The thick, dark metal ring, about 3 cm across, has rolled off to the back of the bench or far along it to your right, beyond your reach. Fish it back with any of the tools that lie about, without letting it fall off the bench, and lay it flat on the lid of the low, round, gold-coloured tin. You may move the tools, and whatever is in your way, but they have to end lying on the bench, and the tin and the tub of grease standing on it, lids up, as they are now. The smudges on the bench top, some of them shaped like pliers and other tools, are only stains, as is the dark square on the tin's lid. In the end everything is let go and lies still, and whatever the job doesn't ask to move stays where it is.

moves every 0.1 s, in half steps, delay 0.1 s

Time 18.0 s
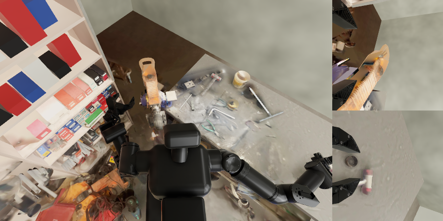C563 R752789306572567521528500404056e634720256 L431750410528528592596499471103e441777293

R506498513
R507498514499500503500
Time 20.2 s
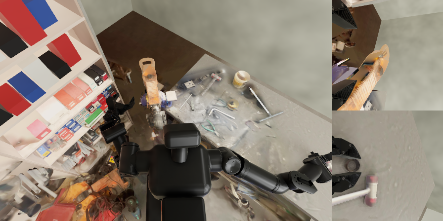C563 R754800310568571520528500404029e638722268 L431750410528528592596499471103e441777293

R499404498
R506424501
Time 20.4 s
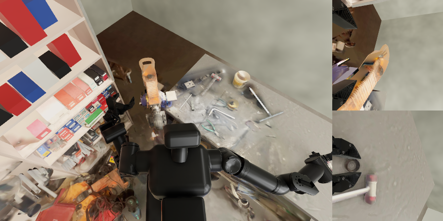C563 R754795310567572519528500404029e638720266 L431750410528528592596499471103e441777293

R506472501
hold
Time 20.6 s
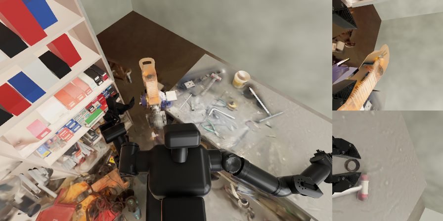C563 R755788310568571520528500404029e638717264 L431750410528528592596499471103e441777293

hold
hold
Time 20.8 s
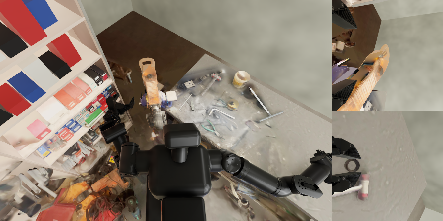C563 R755788310568571520528500404029e637717264 L431750410528528592596499471103e441777293

R477500520500498500490
R454498540500496500490
R443496552502492499490
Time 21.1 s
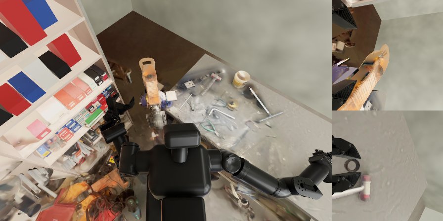C563 R752788312568571519528499404029e637718262 L431750410528528592596499471103e441777293

R466496532502494499490
R466496532502494499490
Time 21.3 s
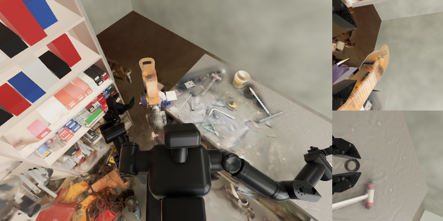C563 R746788317567571522531500405029e635719259 L431750410528528592596499471103e441777293

R454494540500494500490
R444494554501492502490
